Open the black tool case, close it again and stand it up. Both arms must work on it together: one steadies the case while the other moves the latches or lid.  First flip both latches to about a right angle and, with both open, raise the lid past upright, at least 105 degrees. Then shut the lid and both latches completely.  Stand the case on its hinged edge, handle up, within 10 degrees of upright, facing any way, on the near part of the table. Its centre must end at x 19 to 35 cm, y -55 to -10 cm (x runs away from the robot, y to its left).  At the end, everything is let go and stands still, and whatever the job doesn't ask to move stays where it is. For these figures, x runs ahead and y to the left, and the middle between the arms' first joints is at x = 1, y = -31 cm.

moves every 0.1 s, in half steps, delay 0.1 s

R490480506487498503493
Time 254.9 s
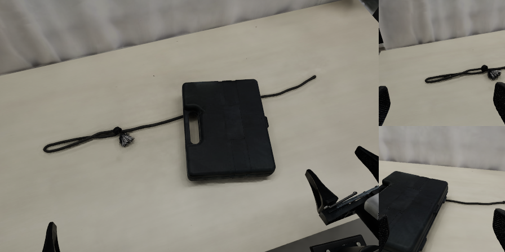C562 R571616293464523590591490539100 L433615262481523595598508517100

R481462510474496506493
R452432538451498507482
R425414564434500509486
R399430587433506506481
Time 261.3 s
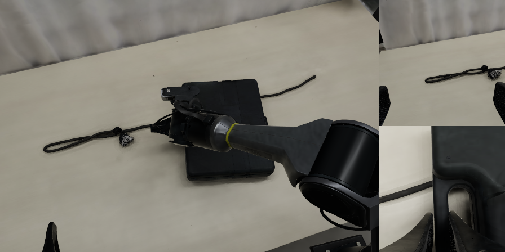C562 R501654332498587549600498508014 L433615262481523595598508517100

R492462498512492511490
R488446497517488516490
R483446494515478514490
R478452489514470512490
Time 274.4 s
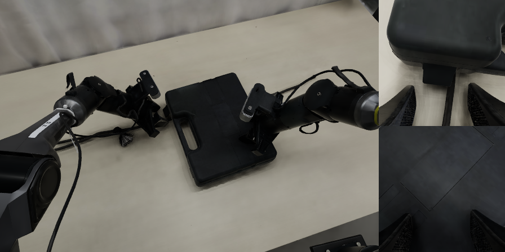C562 R539647326456588519540500592055 L483659342558577526550492414050

R511534472487496493500 L510498517522482468500
R511534470487496495500 L505496514514490485500
R509536469487496495500 L497502505506494493500
R505514487495498497500
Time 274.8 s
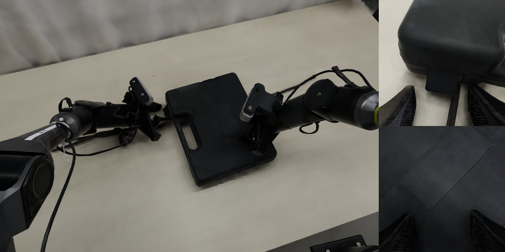C562 R539647326456588520540500592055 L485659344568562539555492417050

R501494502502498499500
L499502498498496500470
L499502498498496500470
L499504496498498500483
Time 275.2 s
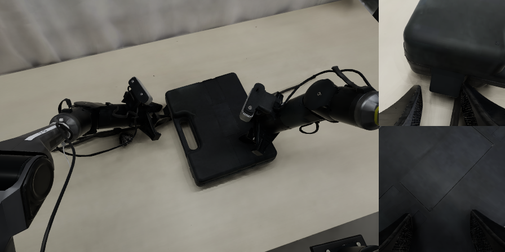C562 R539647326456588520540500592055 L485659345568561541556493418037

L502504492498500500487
L502504492498500500487
L502504492498500500487
L502504492
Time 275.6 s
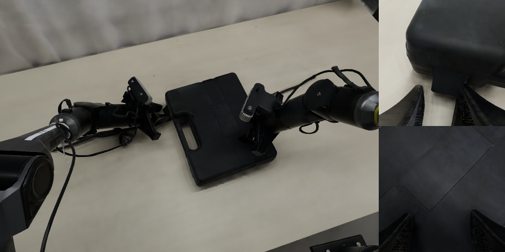C562 R539647326456588520540499592055 L485659345567561542557493418034

L502504492
L502504492
L502504492
L502504492
L501502494
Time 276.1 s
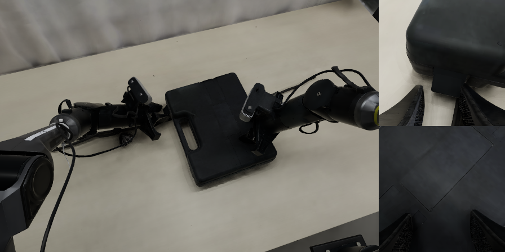C562 R539647326456588520540499592055 L485659345567561542557493418034

L501502494
L501504494
L501502494
L501502494
L501502494
L501502494
L501502494
R502510490496498499500 L499500496494500507490
R504520482493498496500 L499500498490500514490
R506530477489498495500 L495496497485500527490
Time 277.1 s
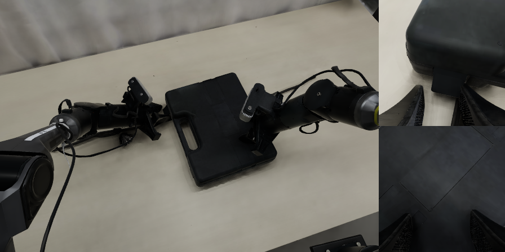C562 R539647326456588520540499592055 L484659345566562542557494418034

R507538469485498494500 L492494498482498539490
R507538469485496494500 L492494498479498544490
R507536471485496494500 L492492498480498549490
R507536469485496494500 L493492496480498549490
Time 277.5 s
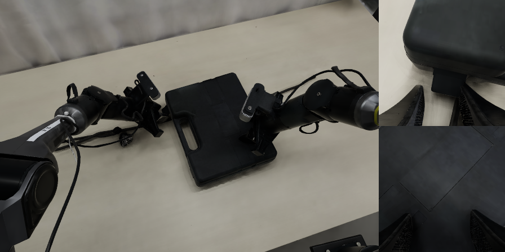C562 R539647326456588520540499592055 L483658345551578535558499418034

R507536471487496495500 L493490496480498551490
R507534471487496495500 L493490496480498551490
R507536471487496495500 L494490499480498551490
R507536471485498494500 L494490499480498549490
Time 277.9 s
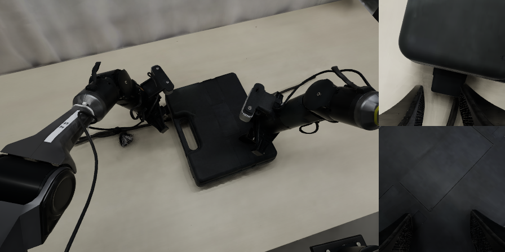C562 R539647326456588520540499592055 L483657344531591527558505419034

R507536471485498494500 L494490499483498545490
R507536471485496494500 L496492499488498534490
R507534471487496495500 L498496500492500525490
R507534471487496495500 L500498502495500513490
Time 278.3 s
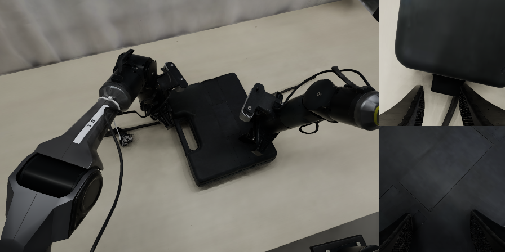C562 R539647326456588520540499592055 L482655344507598518556511418033

R507534471487496495500 L500500502499500506490
R503510486494498499500 L500500502500500502517
R499484504502500500500 L501502502500500502517
R498486501 L490494489500502490512
